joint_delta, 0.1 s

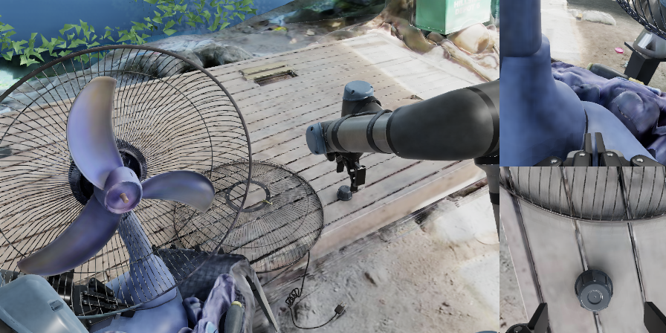R joints -102 -130 -88 -55 89 -87, 622 -621 72, -5 0 -100, 97 -26 -5, 87. L joints -80 -116 -102 -99 44 132, 476 98 208, -38 -80 -47, -93 31 21, 7. Camera -86 167 1065, 62 -39 -67, -53 -84 0

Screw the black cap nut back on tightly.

R503471489540490504501 L500500500500500500499
